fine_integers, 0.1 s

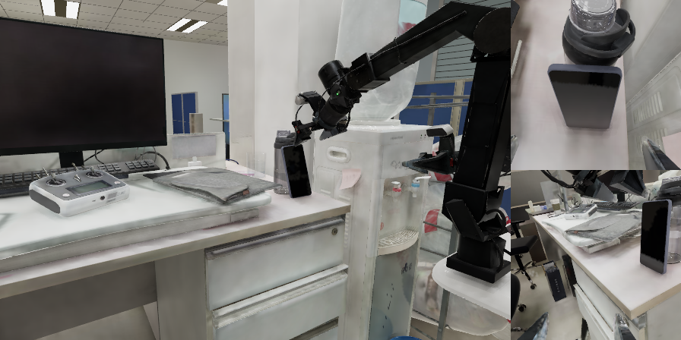R 246 89 126, 49 87 -2, 85 -49 -19, 47. L 437 271 180, 75 -9 -65, -3 -99 11, 87. Camera -187 859 278, 82 -54 -21, -55 -84 0
24614,8860,12562,-16325,-7600,-14329,4704,43736,27069,17963,27590,242,12545,8687

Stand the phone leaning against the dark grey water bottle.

24615,8859,12551,-16333,-7618,-14320,4836,43565,27022,17563,27665,213,12311,8780
